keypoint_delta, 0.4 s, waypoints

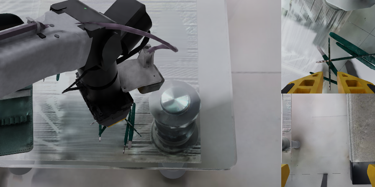R 368 391 272, 2 87 49, 100 1 -6, 94. L -94 671 304, 0 100 0, 48 0 -88, 15. Camera 696, -5 89 45, 100 6 0

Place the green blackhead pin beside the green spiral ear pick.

R500500500500500500500500500 L499510501501500494497500502
